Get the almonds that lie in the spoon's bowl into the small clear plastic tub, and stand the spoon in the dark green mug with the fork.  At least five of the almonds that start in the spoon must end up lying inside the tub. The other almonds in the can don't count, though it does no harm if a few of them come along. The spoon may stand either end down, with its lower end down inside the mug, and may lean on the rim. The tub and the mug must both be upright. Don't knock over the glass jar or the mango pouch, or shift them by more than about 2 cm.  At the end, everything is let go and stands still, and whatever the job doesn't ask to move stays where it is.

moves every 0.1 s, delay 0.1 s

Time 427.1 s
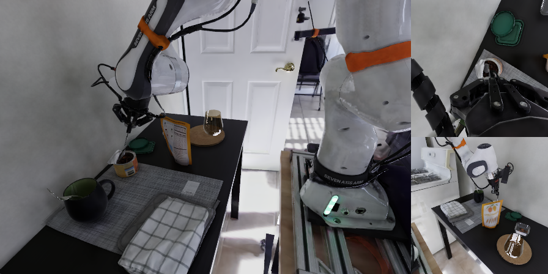C533 R427592408455589513589542516003e538471361

hold
hold
hold
hold
hold
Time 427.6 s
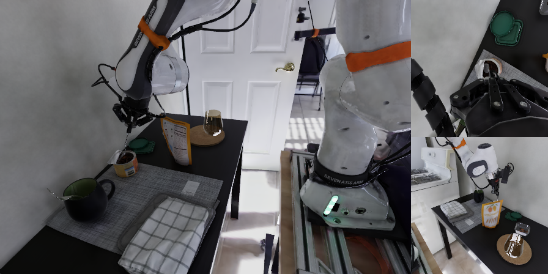C533 R427592409456589513589542515003e538471361

hold
R500500500
R499501500
R499501499
R499502499
R498502499
R498503499
R497503499
R497503499
R497502499
R498502499
R498501499
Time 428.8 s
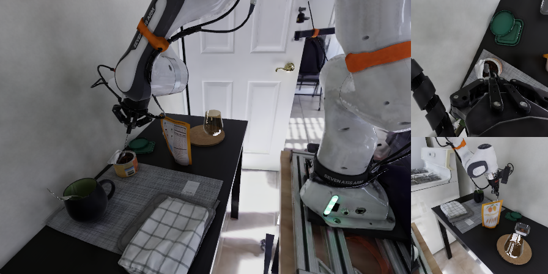C533 R426593408456589513589542516003e538471361

R499501499
R499501499
R499501499
R499501499
R499501499
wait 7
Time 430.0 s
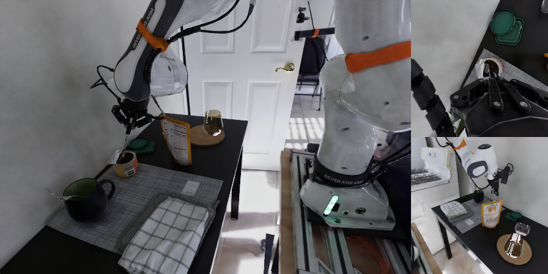C533 R426593408456589513589542515003e537471361

R500501501
R501501501
R502501501
R502500501
R503500502
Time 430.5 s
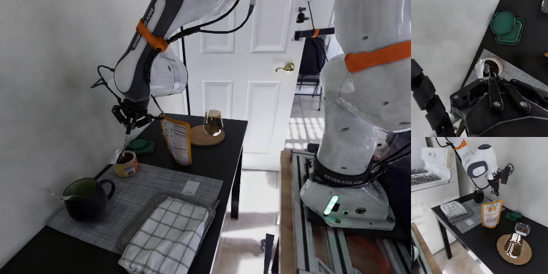C533 R426593408456589513589542514003e537471361

R504500502
R505500502
R506500502
R506500502
R507500501
R508500501
R508500501
R509499501
R510499501
R510499501
R510499500
R510499500
R510499499
R509499499
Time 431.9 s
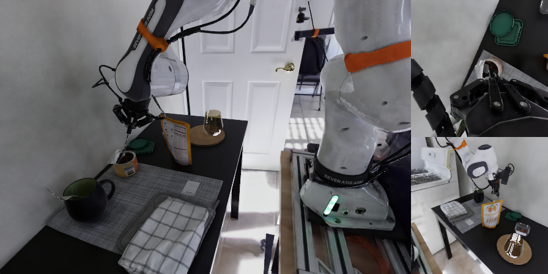C533 R426593409456589513589543514003e537471361

R509499498
R506498498
R504498498
R502499498
hold
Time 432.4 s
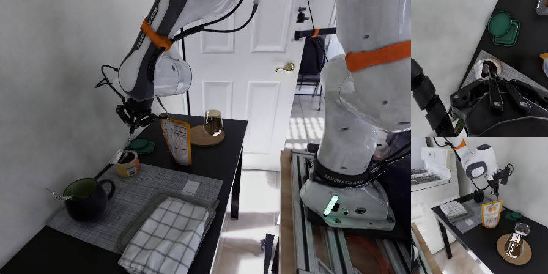C533 R429593409456589513589542516003e539471361

hold
R498499499
R498499499
R498499499
R498499499
R498499499
R498499499
R498500499
R498500500
R498500500
R498500500
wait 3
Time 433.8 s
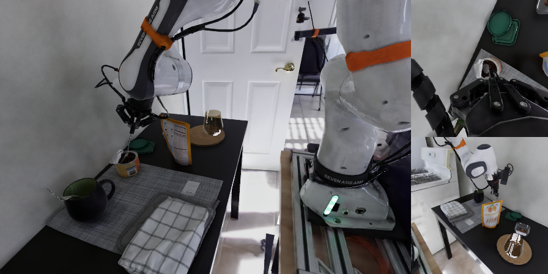C533 R429593409456589512589542516003e539470361

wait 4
R500501500
R501500500
hold
R502500500
R503500500
R503500500
R504500500
R504499500
R504499500
R504499500
R504499500
R504500500
R504499500
R504499500
R503499500
R503499499
R502499500
hold
hold
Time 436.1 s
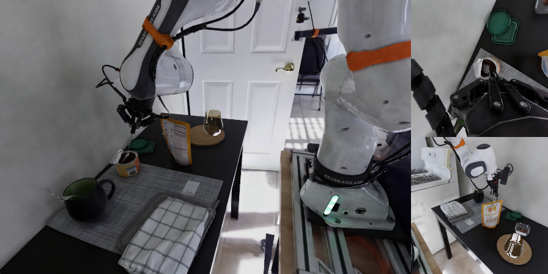C533 R430593408456589512589542515003e540470361

hold
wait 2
R498500500
R496500500
R496500500
R495500501
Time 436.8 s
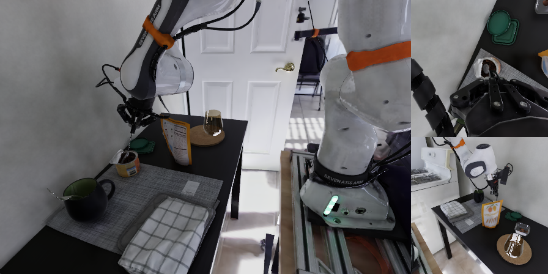C533 R430593408456589513589542516003e540470361

R495500502
R495500502
R494501503
R494501503499501501497
R493501503
R493502503
R492502502
R491503502
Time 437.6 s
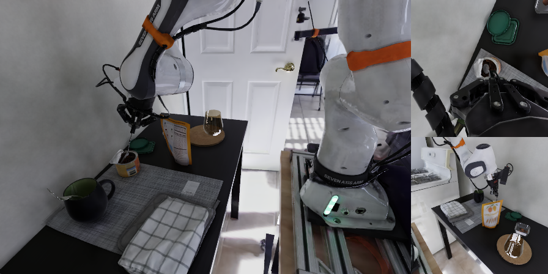C533 R430592408456589513589543515003e540470361

R491503502
R490503501
R491503502
R491504502
R491504502
R491504502
R492504503
R494504504
R497504503
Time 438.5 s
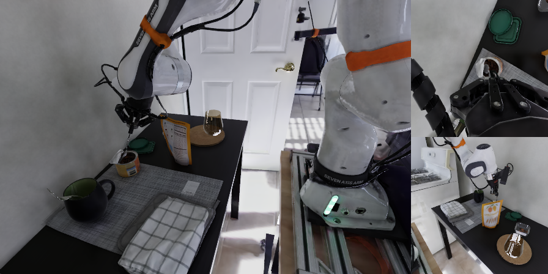C533 R428593408455588512589543514003e539470361

R498502502
hold
hold
R502500499
R502500499
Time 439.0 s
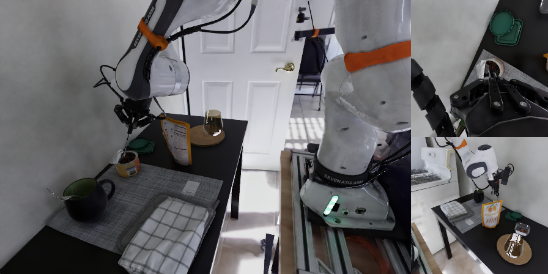C533 R427593409455588512589543515003e538471362

R502500499
R502500499
R502500499
R502500499
R502500499
R502500499
R502500499
R502500499
R502500499
R502500499
R502500499
R502500499
R502500499
R502500498
R503499498
R503499497
R503500496
R502500496
R502500496
R502500497
R501500497
R501500497
R501500497
R501500497
R501500498
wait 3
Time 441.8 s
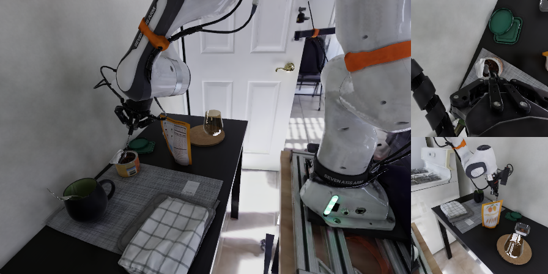C533 R428594408455589512589543515003e538471361

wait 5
R499499502
R499499502
R499500503
R499500502
R498500502
R498500502
R498500502
R498500502
R498500502
R498500501
R498500501
R498500501
R498500501
R498500501
R498500501
R498500501
hold
hold
hold
hold
R500502500
hold
R501502500
R502502500
R505501501
R507501502
R510501502
R512501502
R512501501
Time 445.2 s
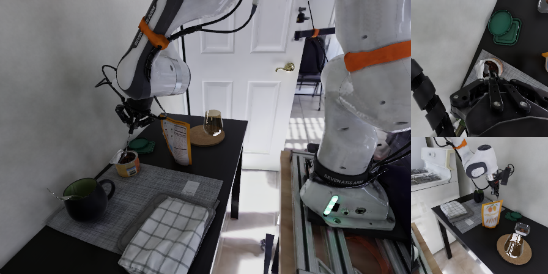C533 R428593409455589512589543513003e538471362

R511500500
R510499499
R509499497
R509499497
R509499497
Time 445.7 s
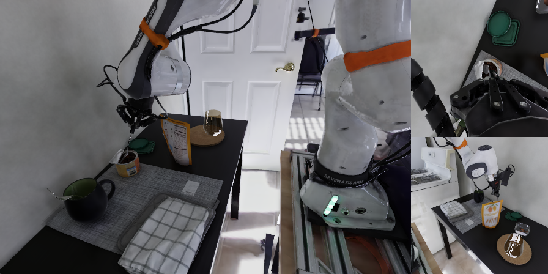C533 R429594410455589512589543513003e539471362

R509499497
R508499497
R506499498
R503500498
hold
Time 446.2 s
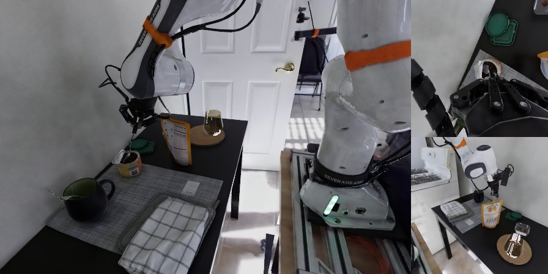C533 R431594410455589512589543515003e540470362

hold
R498500500
R498500500
R498500500
R498500500
R498500501
R498500501
R498500501
R498500501
R498500501
R498500501
R498500501
R498500501
R498500501
R498500501
R498500501
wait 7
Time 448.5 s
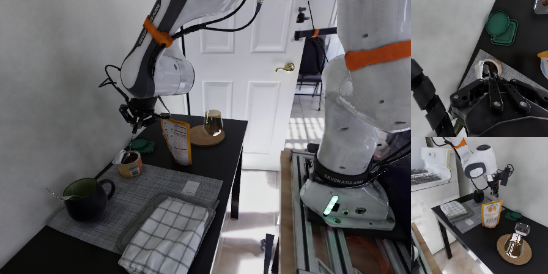C533 R431593409455589512589543515003e540470362

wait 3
R501500499
R501500498501500500497
R500499497502499500497
R499498496503499500497
R498498496503499499497
R497497497503499499497
R496498498503500498497
R496498499
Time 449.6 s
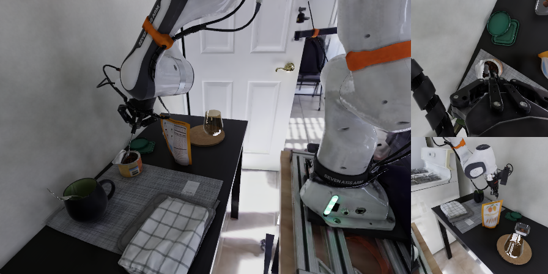C533 R430593409455589513589542516003e540470361

R496499499501500497497
R496499499
R496499499501500497497
R496499499502501497497
R496500499502501497497
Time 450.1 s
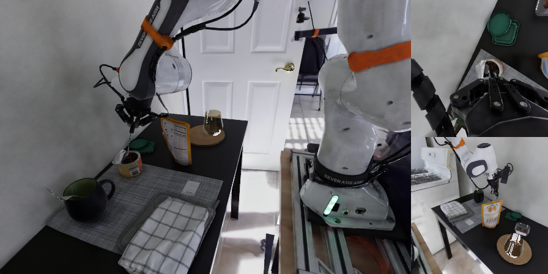C533 R429592409458590513590540517003e539470360

R496500498
R497500499501500497497
R497500500
R497499500501500497497
R497499500502500497497
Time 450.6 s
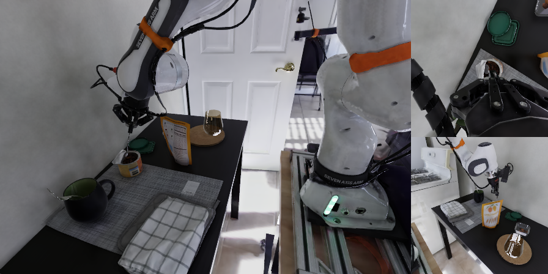C533 R428592408460591513591537517003e538471359

R497499499502500497497
R496499499502500497497
R497500499501501497497
R497500499501501497497
hold
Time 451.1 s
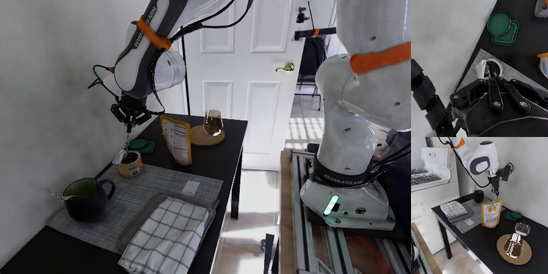C533 R427592408463592513592535517003e538471358

hold
hold
hold
hold
hold
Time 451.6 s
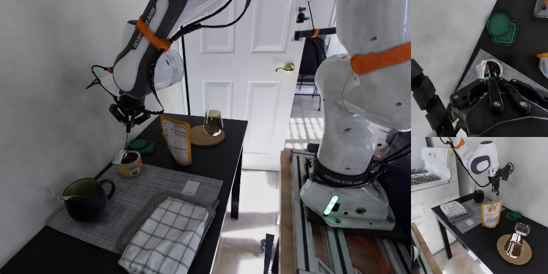C533 R426591408464592514593533517003e537471358

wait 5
R500501500
R499501500
R499501500500500499497
hold
R498500500501500498497
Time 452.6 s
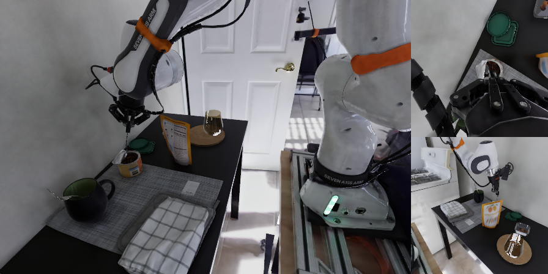C533 R426591408465592515593533517003e537471358

R498500500
R498500499500500498497
R497500499
R497500500500500498497
R497500499
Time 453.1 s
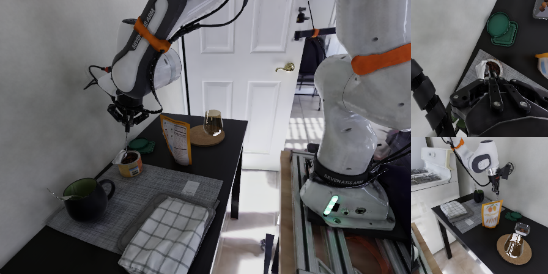C533 R426591408467593515594531517003e537472357

R497500499500500498497
R497500499500500498497
R497500499
R497500499500500498497
R497500499500500497497
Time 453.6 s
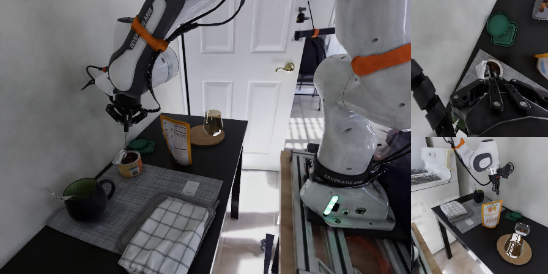C533 R425591408469594515594529517003e536472357

R497500499
R497500499
R497500499500500498497
R496499499
R497498498500500498497
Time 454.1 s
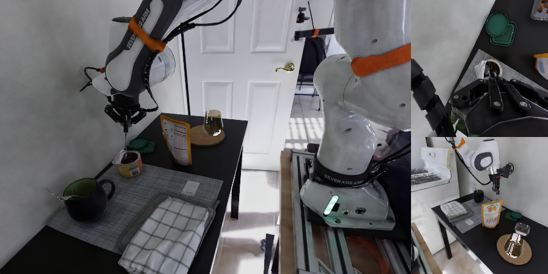C533 R425591408472595515595526517003e535473356

R497498498
R497498497501500498497
R497498497
R497498497
R497499497501501499497
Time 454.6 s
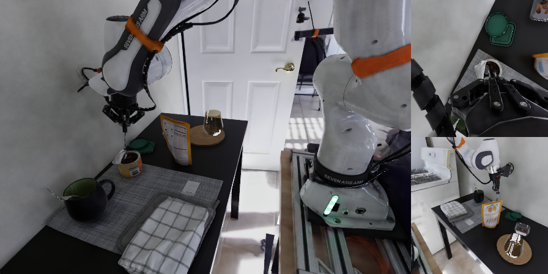C533 R424591408474595516596523517003e534473355

R497499498
R497498498501501498497
R497498498
R497498497501500498497
R497498498
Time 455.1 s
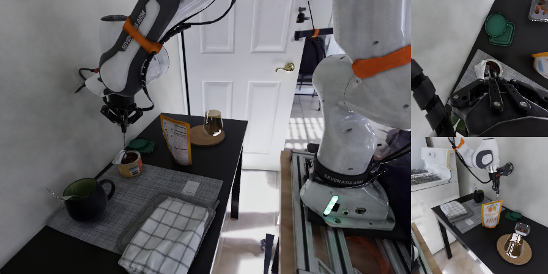C533 R423591407476596518596521517003e533474354

R497499498501500499497
R498499498
R498498497501501499497
R498498497501501498497
R497498497
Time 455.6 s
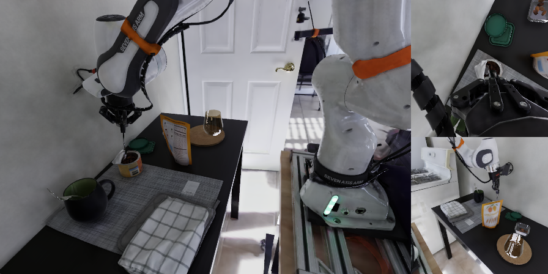C533 R423591407478596519597519516003e532474354

R497498498
R497499498501500498497
R497499498
R497499498
R498499498
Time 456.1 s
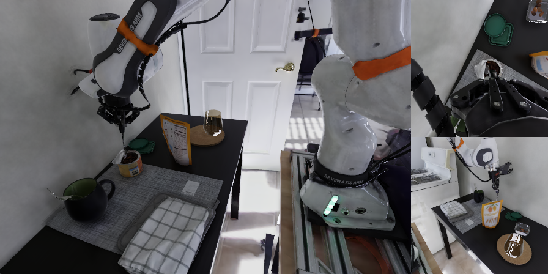C533 R422590406480596520597516516003e532475353

R499499498
R499499498
R499499498
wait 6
R500500499501501499497
R500500498
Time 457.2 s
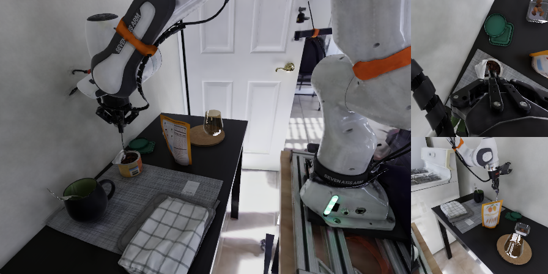C533 R422590406481596521597516516003e531475352

R499500497503501499497
R499500498503501499497
R499500498504501499497
R499500498503501498497
R498500499503501498497
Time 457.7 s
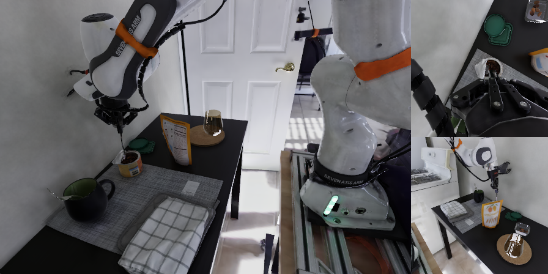C533 R422590404482596523598514515003e531475351

R498500499503501498497
R498501499503501499497
R498501499503501499497
R498501499503501499497
R498501499503501499497
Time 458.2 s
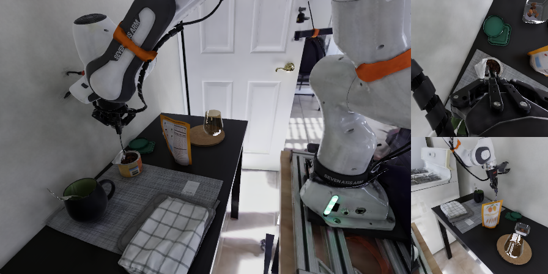C533 R421590403484595527598512515003e530476349

R498501499503501498497
R498501499504501498497
R498501499504501498497
R498501499503501498497
R498501499503501499497
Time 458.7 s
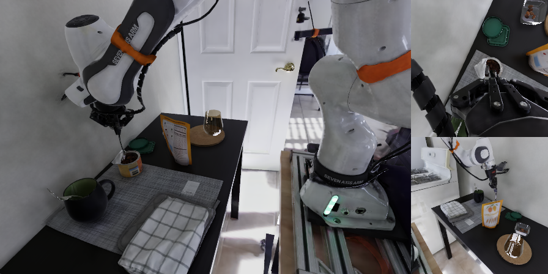C533 R420589402486594530599510514003e530477347

R498501499503501499497
R498501499503501498497
R497500499503501498497
R498501499503501498497
R498501499503500498497
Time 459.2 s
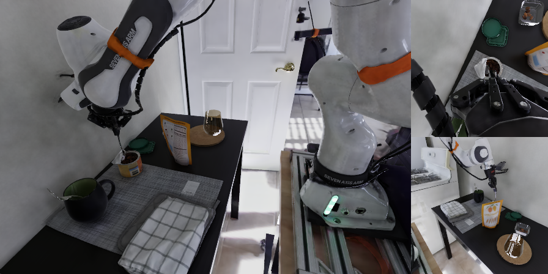C533 R420589401489594533599508512003e529478345

R498502499503500498497
R499502498504501499497
R499502498504501499497
R499502497504501499497
R499502497504501499497
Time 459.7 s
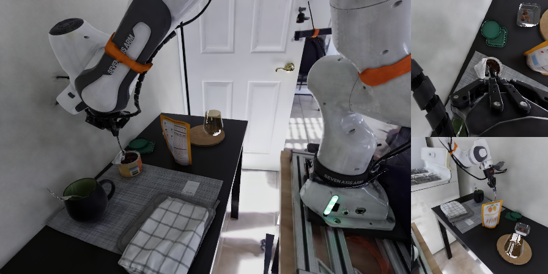C533 R419589400490592537599506512003e528479343

R499502497504501499497
R498502497504501498497
R498502497504501498497
R498502498504501498497
R498502498504501498497
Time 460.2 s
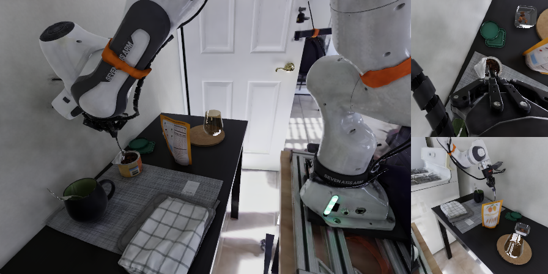C533 R419589398492591541599503511003e527480340

R498502498504501498497
R498502498504501499497
R498502498504500499497
R498502498504500498497
R497502498504501498497
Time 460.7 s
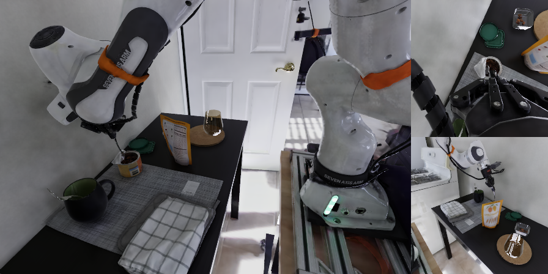C533 R418590397494589545600501510003e526482337

R497502498504501498497
R497502498504501498497
R497503498504501498497
R497503498504500498497
R496503498504500498497
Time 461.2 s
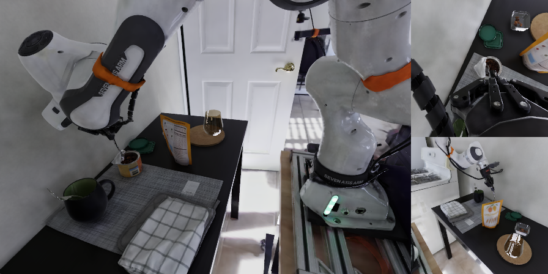C533 R418590395497587549600499508003e524484335

R496503498504501498497
R496503499504501498497
R496503499504501498497
R496503499504500498497
R497503499504500498497
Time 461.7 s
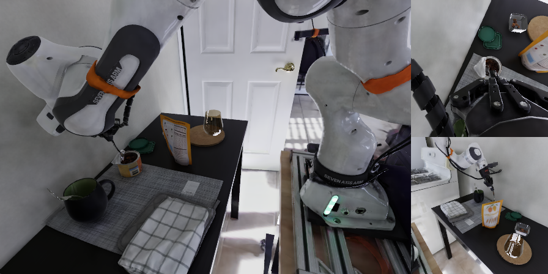C533 R417590394500585553600496507003e523486333

R497503499503501497497
R498503500502501498497
R498503501
R499503501
R500503502
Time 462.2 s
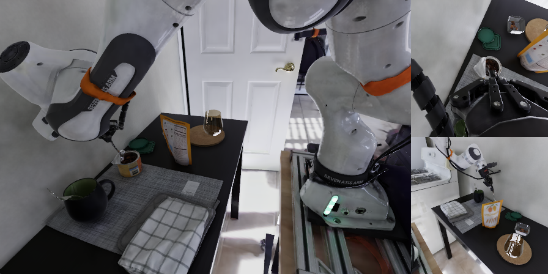C533 R416590393502583555600494506003e522489331

R500503502
R500503502
R500502502
R500502501
R500502501
R500502501
R500502501
R500502501
R500502500
R500502499
R500502499
